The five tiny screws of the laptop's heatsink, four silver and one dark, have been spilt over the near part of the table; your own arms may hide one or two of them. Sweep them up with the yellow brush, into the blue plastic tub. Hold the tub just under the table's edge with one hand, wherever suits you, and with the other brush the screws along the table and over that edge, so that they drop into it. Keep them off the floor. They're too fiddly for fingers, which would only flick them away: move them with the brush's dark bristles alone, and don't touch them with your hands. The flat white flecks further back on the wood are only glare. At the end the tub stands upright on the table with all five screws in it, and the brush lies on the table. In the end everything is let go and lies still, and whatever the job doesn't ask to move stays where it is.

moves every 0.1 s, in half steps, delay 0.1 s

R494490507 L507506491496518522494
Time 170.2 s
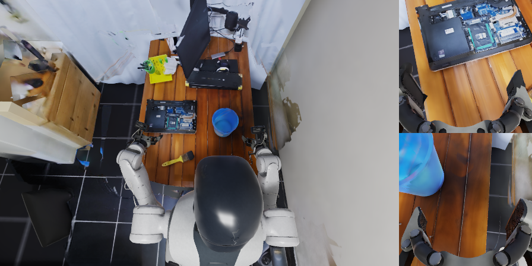C569 R573773353490557582599503510121e580770232 L428768357525557579595501469121e434764241

R488480511 L511514484492534543494
R482476520498500501500 L512518479490546556489e393470490
R479476523493500502500 L517520476489552561492e376456492
R475478528489500503487 L516524471490558564488
R472480532484500504487 L518522472493562560492
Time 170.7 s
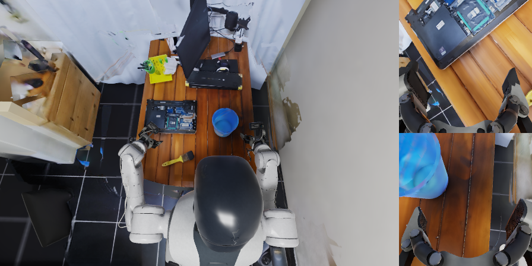C569 R570769357490561579599504510119e580769240 L431772352523572565570534437107e417758240

R469486537480500505475 L518520472497564555488e398432506
R466490540477500506481e506478595 L520518474498566551491e364388511
R464494540474500505472e575456600 L515526469495570553487
R468496539472498502481 L513526468496572551491
R488498536476500497472 L513524470497572547488e420348554
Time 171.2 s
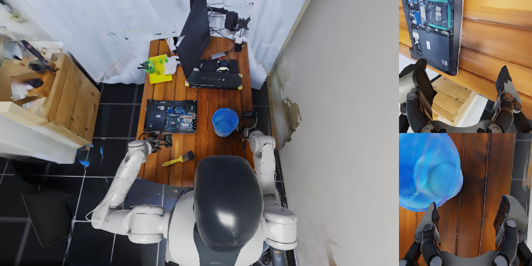C569 R559768364484576563599514508081e585763261 L437777346521584550501551414089e391736244

R503498534481502495481 L511522470497574547491e448358560
R494496527484500499487 L508522471498576543487
R494496521485500500500e532442549 L512520474497576539491
R501498513492500498500e527458529 L513516477498576537488
R508498509 L511518476498580537492
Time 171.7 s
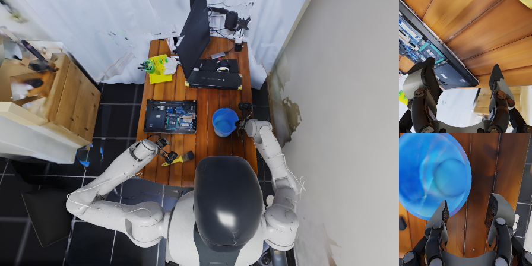C569 R555768370483585549599516506056e602747278 L442784338517592535430536438070e381708257

R505500504 L513516477499580533488
Re524478505 L517520476498582530491
Re530472504 L518520474497584526487
R510500501 L517518476495580524491
L515520477496578522492
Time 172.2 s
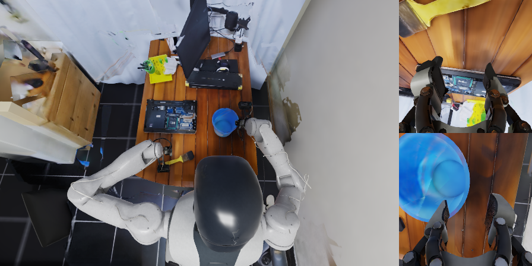C569 R556768371485585550599514506056e607742280 L446789330513597520401510513050e384700269

L517518478496580520500
Re528468504 L510518480498586520500e553380584
Re534464505 L506518479498590520500e578366591
R512498501 L498518477496588520500e607364593
L495514482497582518500
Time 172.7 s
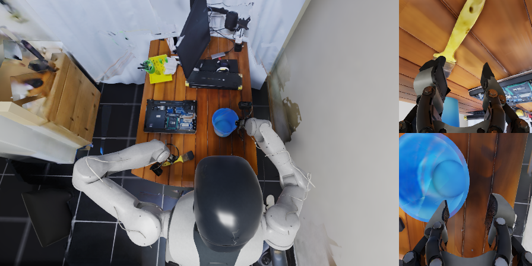C569 R556768371484586549599514506056e610739280 L453795323512599509431502573047e396681285

L498512487498566514500
Re522472504 L496512491499552512500e653424554
Re520474504 L493506496498528508500e598458530
R508498502 L487500502500508506500
L495498505
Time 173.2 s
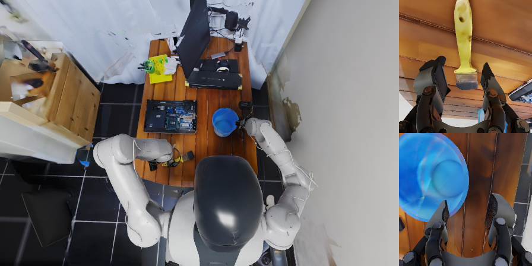C569 R556768371485586549599514506056e612736281 L454797320507600502470501596047e424661299

hold
hold
hold
hold
hold
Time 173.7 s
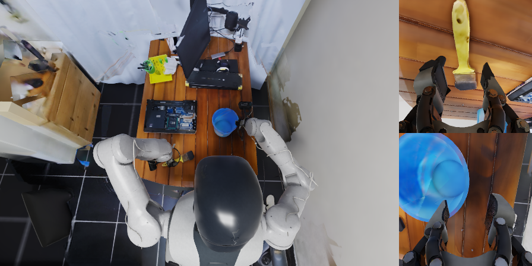C569 R556768371484586549599515506056e612735281 L453797320507600502470500596047e425661299

hold
hold
R497518512 L501522498
R496536522 L500546494500498500500
R490546522 L498550491e542530529
R488546521 L500544494e554522528
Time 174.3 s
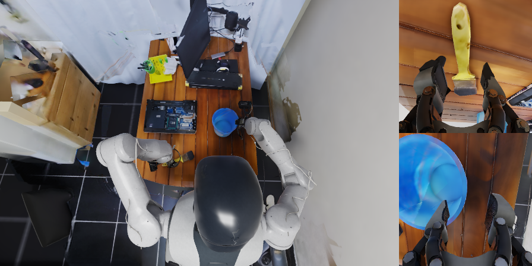C569 R556772374485585550599514506056e611736281 L454802320507600503469500595047e426664301

R486542519 L494532500
R487538515e487502509 L494522498
R490532514e491500508 L498510499e541502510
R492524512 L500504500e552494508
R492510506500500500460 L495502503499500502460
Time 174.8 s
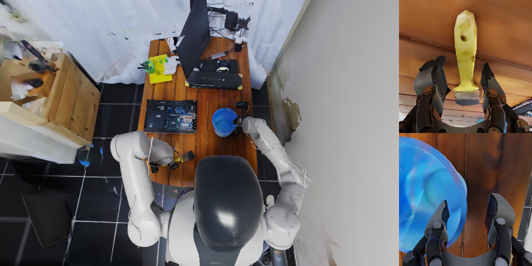C569 R555781379485586550599514505056e607738283 L454808319507600502469500595047e436667305

R492504500499500502460 L497500503500500500460
R496500501500500500460 L499500504500500500467
R496500499500498500476 L499500502500500500480
R496500499500498500491 L499500502500500500480
R496500499500500500491 L499500502500500500480
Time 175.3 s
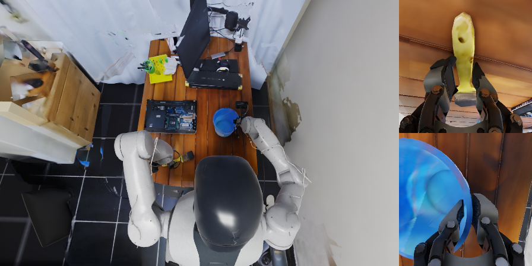C569 R554782379485586549599515506010e606738283 L453808319507600502469500595021e438667305

R498500499500500500491
hold
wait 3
R498486499 L502482499500498500490
R501472498 L502462499500496500490
R515462492 L513454499499478502490e530454482
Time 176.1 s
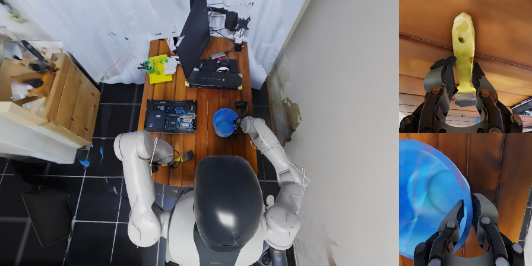C569 R553781379484586549599515506010e607738283 L453806319507600502469500595021e439665305

R534462485 L523456498496462505490e534458483
R559474467502506501492 L537460496493452509490
R576484453502508501492 L547464495491440508490
R590498440500508500492 L556464493487438509490
R597500438501508498492 L559464496485438510490
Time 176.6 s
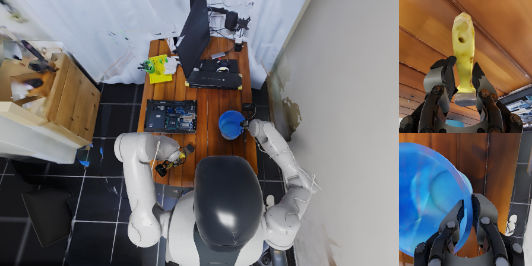C569 R564774370484585550599516504010e617735275 L460796318500600497430502572021e443658301

R599500437499508498492 L564462502483438508490
R598500434499506498492 L565462498480438505490
R600500435501506498492 L565464498478438504490
R600500433501508498492 L567468498475440501490
R602502433499508496492 L568470496474440497490e486526513
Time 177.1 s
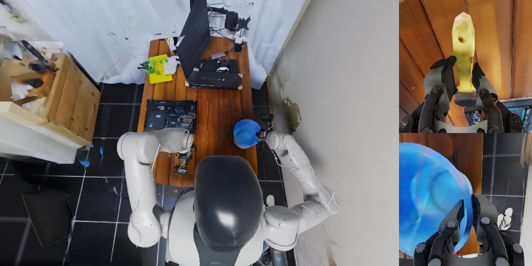C569 R588774353486585551599517499010e633724253 L477786316501597474401505514021e444658302

R600502433499508496492 L566472496474440495490e477528514
R601502431499508496492 L566474494472438490490
R604504428498506493492 L566476496470438487490
R608506427496506491492 L566478496471440485490
R615506425495506488492 L566480496474440482490
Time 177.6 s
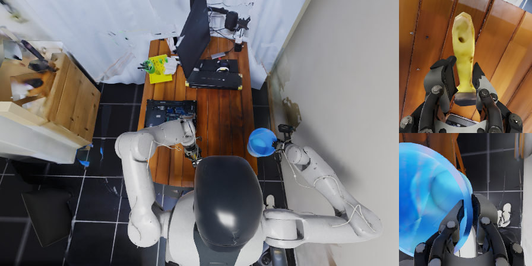C569 R606774339486584553598519494010e641695237 L492779315525588459408508461021e439664304

R608498429496508491492 L564484495475440478490e443534503
R599492437498508493492 L560484492476440476490e437538501
R578494452499506496492 L563488489476442474490
R567494463501508496492 L564488487477442471490
R537494481 L562492486480442469490
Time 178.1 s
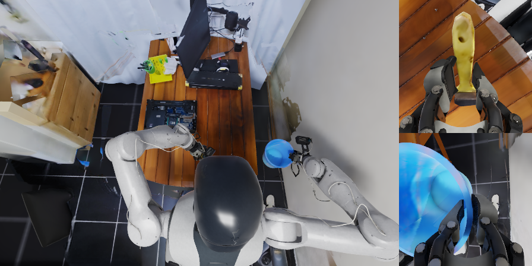C569 R629775322492586551598516490010e636670231 L512775315568567470451512414021e426673304

R518494495 L558496485482444468490
R507494504 L549498483487456473490e450562492
R505494504 L538500482487466480490e459558492
R505494504 L524496490491482487490
R505496504 L507498490497496497490
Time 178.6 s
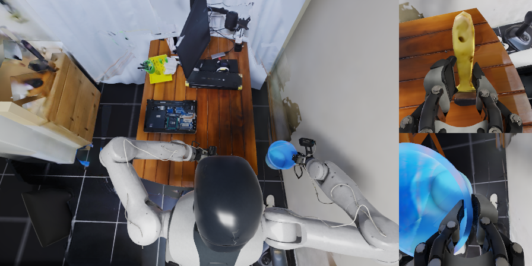C569 R631775321493586551598515488010e635668230 L523774314587549493487509401021e416684303

R503498503 L501498496
L501498496
hold
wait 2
R500542500 L516508496498502499490
R500582500 L530518496498504499490
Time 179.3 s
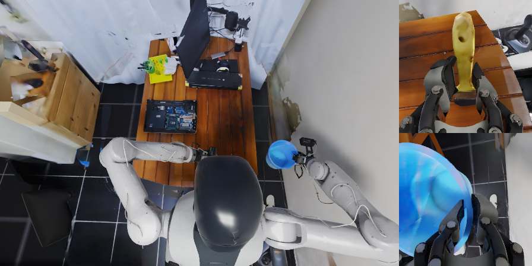C569 R631775322494585552598514488010e635670230 L523774313587549493488509401021e417685303

R494620492 L552516494
R491630493 L566508494
R491636493 L584502491500504500490
R490634493 L593502489500506500490
R490624493 L599500489e558542516
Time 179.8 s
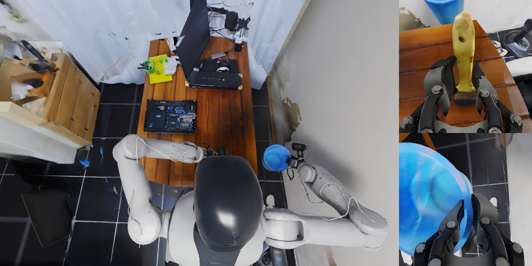C569 R632806322494585552598514489010e641693235 L541776312587549490485508401021e429691308

R491614493 L599502489e554548513
R480586496 L600498491500494500490
R468562497 L599498495500488500490
R446532499 L598500499499480498490
R434514498 L598502505498474499490e561554497
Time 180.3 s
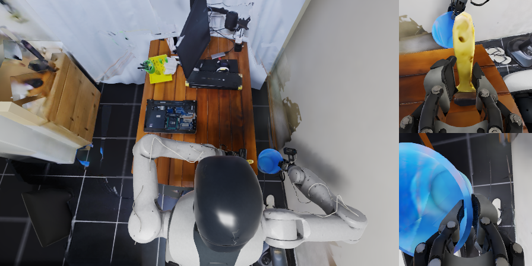C569 R628825322495586551598513487010e641711237 L566776312587549499494509401021e445700311

R433502502 L598502507498476499490e565556491
R444502501 L599498511499476498490
R467502499 L593498516499480496490
R482502499 L591496516500486494490
R494500498 L574496517501490488490
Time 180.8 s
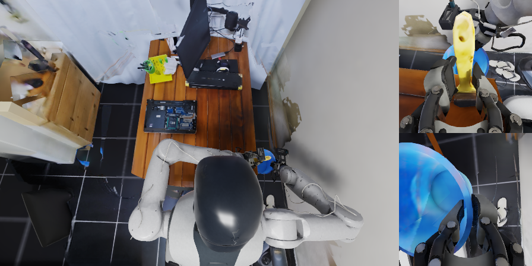C569 R618825322494586551598514488010e640714237 L589776317586548516514508401020e462711308

R494500498 L563494512503494482490e536554475
R496502499 L553498511505498483490e528556475
L549498510503498482490
L531482507502500486490
L515468504500502492490
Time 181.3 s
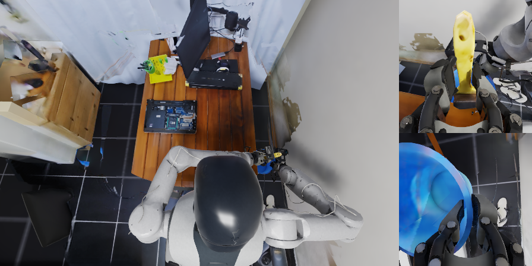C569 R617825322494585551598515488010e640714237 L602773319592534520517509402020e468718304

L469470514501508498490
L425478522501516504490
L394492536502520509490e399476527
L384498536504522509490e395480518
L379500536502520509490
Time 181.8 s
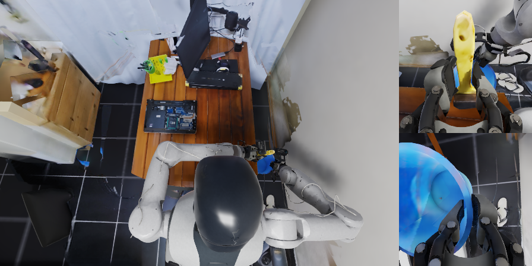C569 R617825322493585551598515488010e640714237 L587769323593537507503510401020e456714308

L380498534502522509490
L380502534502522509490
L379504536501522511490e425482493
L378504536501522511490e430490489
L380500541502520509490
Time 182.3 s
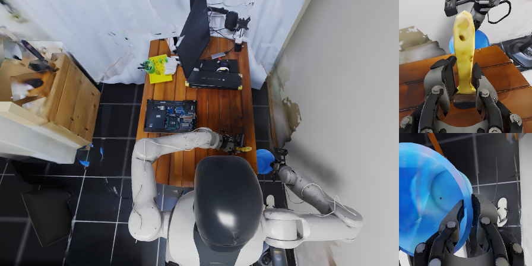C569 R617825322493585551598515488010e640714237 L556770329588544485479509403020e435707309

L382506535502518509490
L384510534502516507490
L405518527501508504490
L426520520
L460514507
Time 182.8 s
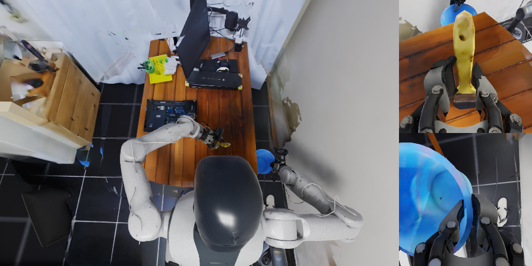C569 R617825322493585551598515488010e640714237 L527772336583549474465508407020e424705306

L485508502
hold
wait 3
R500500494 L509514498497502497490
R499500487 L515524498496502493490
R500500479 L533524493495502495490
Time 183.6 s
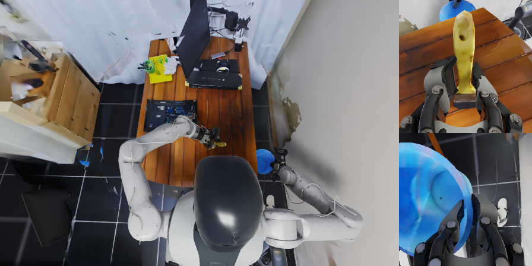C569 R617825321493585552598515488010e640714237 L526775336584546472465507407020e425706306

R500498477 L545516488
R500498479 L566504479499504498490e550502514
R501500484 L578502474499506498490e560500515
R501500490 L586500468500508500490
R502500494 L588500467502508501490
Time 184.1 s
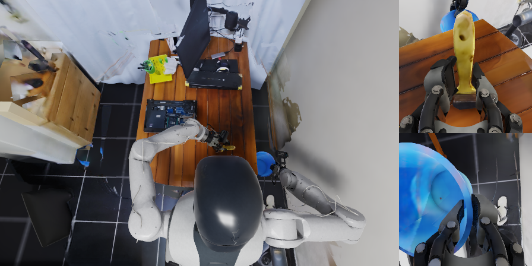C569 R617825317493585552598515488010e641711237 L543777331584545468462506408020e436709308

L591498466502508501490
L593500464500506500490
L593500464500506500490
L592500462
L592498462
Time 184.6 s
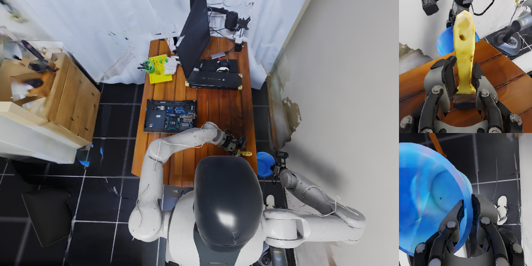C569 R617825317493585552598515488010e641711237 L563777323582545465457506410020e452712309

L590498461
L591498464
L591498466499496498490
L585496472498490493490
L575496478497488489490
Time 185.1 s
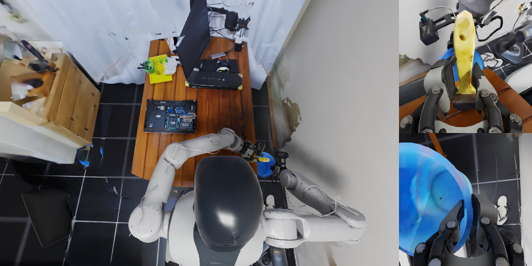C569 R617825317493585552598515488010e641711237 L588776314584543467460507408020e469716305

L556496485496486486490e523538477
L545494488494486486490e512540480
L538494490494490486490
L539494488496492486490
L533496493497494489490
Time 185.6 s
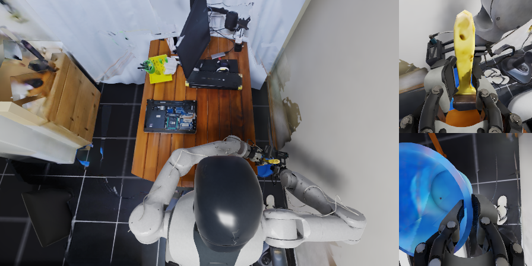C569 R617825317493585552598515488010e641711237 L600775312592532475471508405020e474723300

L527496491496496491490
L516484496497498495490
L504470499
L475466514502496507490e452494524
L448472529504490516490e424490534
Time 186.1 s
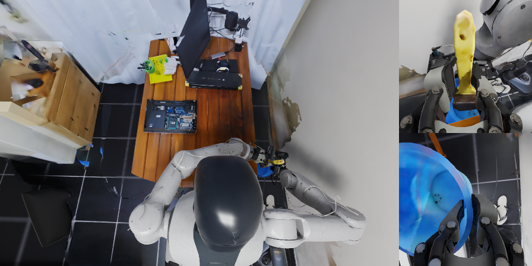C569 R617825317493586551598515488010e641711237 L601772311592531477473507404020e472723300

L426476541502488521490
L414484540503488526490
L408490545505486526490
L408494545505486526490
L420494542506488524490e439482510
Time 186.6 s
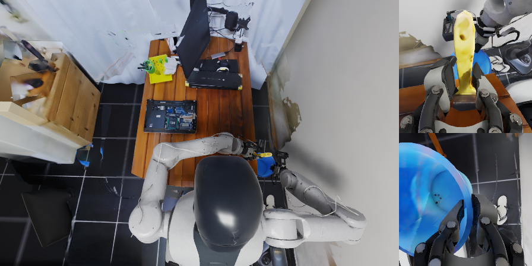C569 R617825317493586551598515488010e641711237 L582770321586550488484505401020e455718307

L431494537505490520490e451490505
L465494519502494509490
L490496506
L501496498
hold
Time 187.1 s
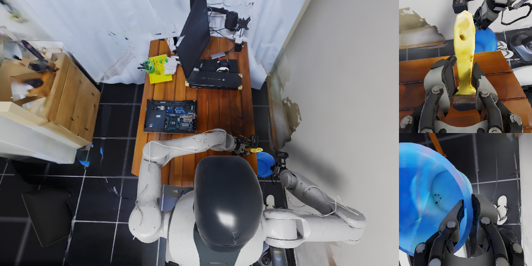C569 R617825317493586551598515488010e641711237 L571769326580560494489505401020e446715308

hold
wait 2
R523500500 L475512501499500512490
R544500500 L449522502499500527490
R567498498 L427532506500498535490
R570496497 L420536504502498538490
